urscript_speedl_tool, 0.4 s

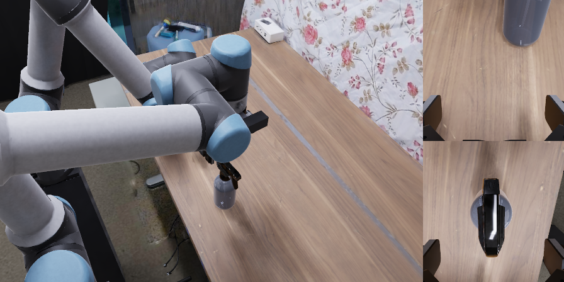R 35 670 591, -1 100 0, -84 0 -54, 85. L 3 800 758, 33 67 -66, -89 0 -45, 85. Camera 887, 0 73 68, 100 0 0

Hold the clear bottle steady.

speedl(in_tool([0.000, -0.001, -0.001, 0.00, 0.00, 0.00]), a=5) # right
rq_move(0) # right
speedl(in_tool([0.107, 0.059, 0.133, -0.24, 0.57, 0.17]), a=5) # left
rq_move(1) # left
